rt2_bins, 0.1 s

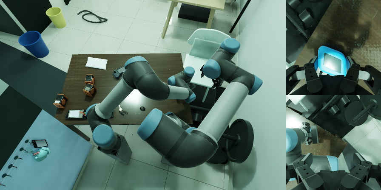R 320 -351 399, 0 -2 -100, -83 -55 1, 85. L 460 -279 26, -1 0 -100, -59 80 1, 56. Camera -196 17 1172, 47 2 -88, 3 -100 -1

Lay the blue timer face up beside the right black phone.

0 128 128 128 128 128 128 0 126 143 139 128 128 128 138
